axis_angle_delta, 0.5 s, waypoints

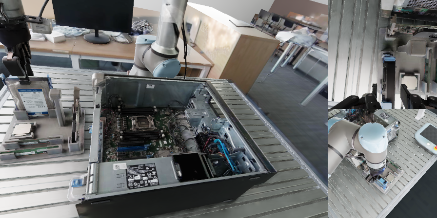R 268 -407 166, -1 -1 -100, 100 10 -1, 40. Camera 774 -177 505, -70 31 -64, 22 95 22

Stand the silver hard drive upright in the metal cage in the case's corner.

position: 0.0 -0.1 -0.4; gripper: 0.5
